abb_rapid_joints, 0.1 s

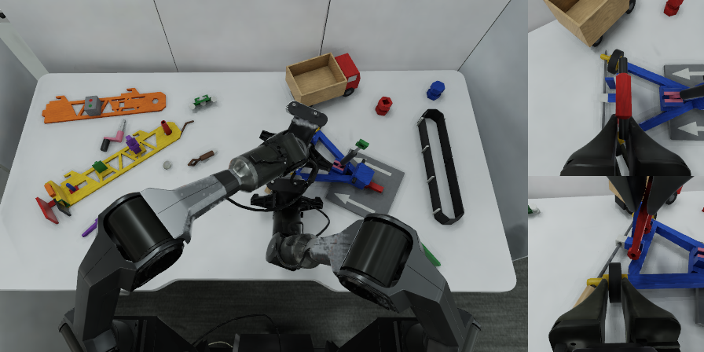R joints 62 127 -53 77 -53 -25, 341 -38 42, 86 -4 -50, -5 -100 -1, 14. L joints -49 122 -95 22 40 -35, 384 -67 118, 48 -20 -86, -46 -89 -5, 8. Camera 2 -3 847, 40 2 -92, 1 -100 -2
T_ROB_R: MoveAbsJ [61.9,126.6,-52.7,77.2,-53.1,-24.8], vmax, fine, tool0;
T_ROB_R: g_MoveTo 13.6;
T_ROB_L: MoveAbsJ [-48.8,122.3,-95.4,22.1,40.5,-34.6], vmax, fine, tool0;
T_ROB_L: g_MoveTo 7.6;

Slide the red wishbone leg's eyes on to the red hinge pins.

T_ROB_R: g_MoveTo 0.0;
T_ROB_L: MoveAbsJ [-48.3,123.9,-97.7,21.3,41.0,-33.1], vmax, fine, tool0;
T_ROB_L: g_MoveTo 0.0;
